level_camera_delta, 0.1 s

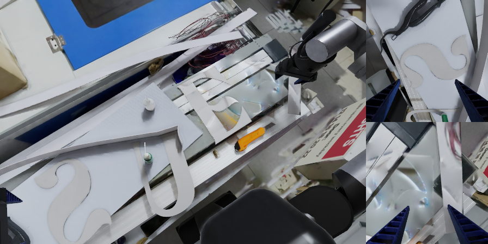R 407 722 400, 6 98 19, 96 0 -27, 73. L -419 578 -88, -13 99 -4, -30 0 95, 102. Camera 784, 0 95 30, 100 0 0

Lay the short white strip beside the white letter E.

R550509517501493499503 L500500500500500500501
